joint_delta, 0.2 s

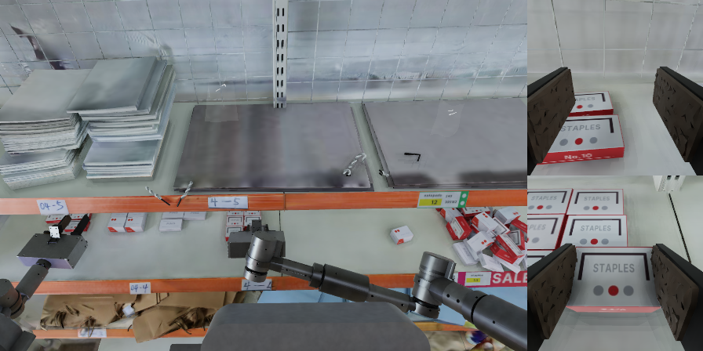R joints 154 -113 -133 -66 -8 83 74, 511 72 35, 79 2 -61, 2 -100 -1, 46. L joints 94 99 -116 -87 -99 23 81, 539 628 59, 98 -11 -13, -10 -99 6, 51. Camera -87 27 918, 68 2 -73, 0 -100 -3

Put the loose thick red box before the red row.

R496483519522482490490490 L500500500500500500500499
